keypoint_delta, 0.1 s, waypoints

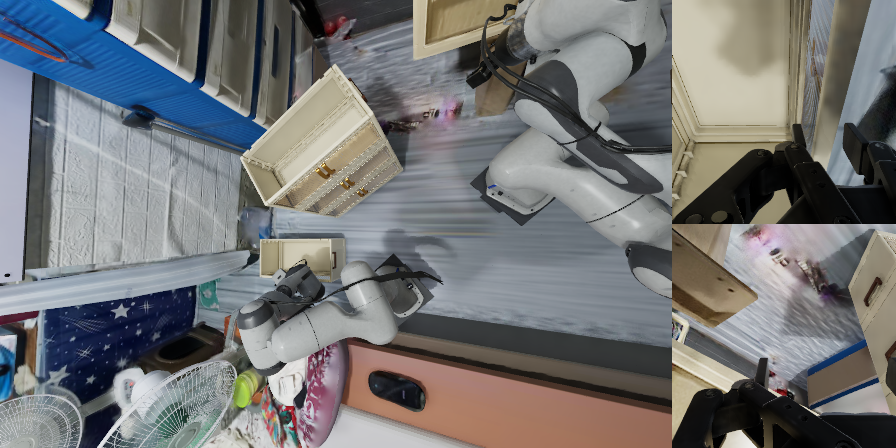R 113 689 431, -31 89 34, -72 1 -69, 88. L -743 1157 -235, -44 90 0, 1 0 -100, 34. Camera 1372, -39 92 5, 92 39 0

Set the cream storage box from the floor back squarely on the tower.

L500503501500500533500500465
